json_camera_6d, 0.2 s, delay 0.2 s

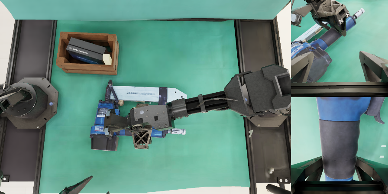R -1 125 726, 10 32 94, 4 -95 32, 50. L -145 278 587, 67 -67 32, 67 73 12, 68. Camera 781, 1 -20 -98
{"right": {"position": [-0.001, 0.125, 0.726], "rotation": [-0.994, 0.000, 0.108, 0.035, -0.946, 0.321], "gripper": 0.050}, "left": {"position": [-0.145, 0.278, 0.587], "rotation": [0.312, -0.137, -0.940, 0.673, 0.731, 0.117], "gripper": 0.068}}

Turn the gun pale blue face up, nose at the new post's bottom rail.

{"right": {"position": [-0.007, 0.103, 0.728], "rotation": [-0.997, 0.018, 0.077, 0.006, -0.951, 0.309], "gripper": 0.008}, "left": {"position": [-0.145, 0.278, 0.587], "rotation": [0.313, -0.137, -0.940, 0.673, 0.730, 0.118], "gripper": 0.068}}
